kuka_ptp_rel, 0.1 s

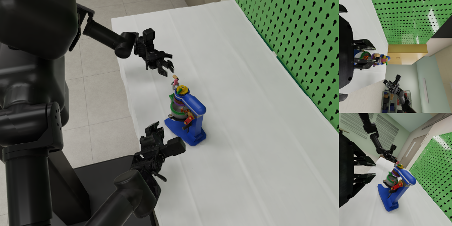R joints 2 -66 36 -124 -99 18 10, 336 -80 207, 36 89 -29, 40 -42 -81, 21. L joints -17 59 -52 -82 60 -32 -47, 446 197 214, 38 -92 2, -93 -38 0, 30. Camera 242 -662 1050, 14 60 -79, 97 -23 0

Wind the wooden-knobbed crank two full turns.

R: GRIP(20.4)
L: PTP_REL {A1 -0.41, A2 -0.65, A3 -0.07, A4 -0.26, A5 -0.69, A6 0.74, A7 0.79}
L: GRIP(31.4)
